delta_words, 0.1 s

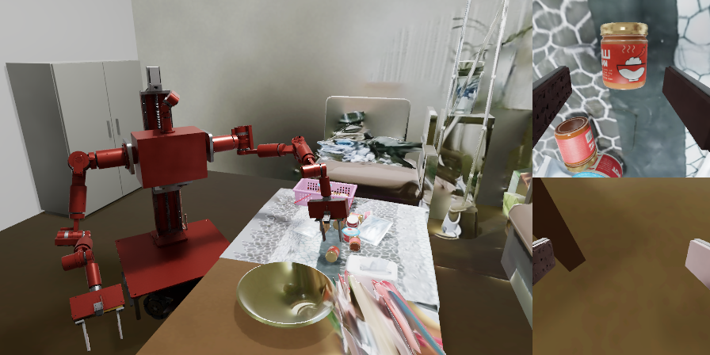R -538 914 909, 36 67 -65, -88 0 -48, 94. L 281 754 1312, 16 97 -19, -88 23 41, 66. Base. Head 74 42. Camera 847, 0 34 94, 100 0 0

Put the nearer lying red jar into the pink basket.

R right 0 tipaway 0 L down 11 near 1 ccw 1 tipleft 1 close 1 E500500
